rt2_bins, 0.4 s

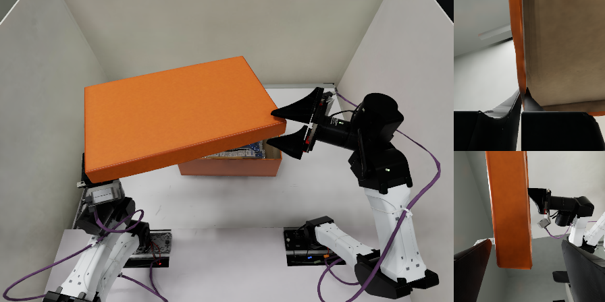R 153 -108 493, 41 91 -7, -17 0 -99, 84. L 142 296 503, 27 -6 96, 31 -94 -14, 3. Camera -165 4 933, 51 -1 -86, -2 -100 0

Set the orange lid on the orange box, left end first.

0 130 129 127 128 129 127 249 128 128 128 128 128 128 255
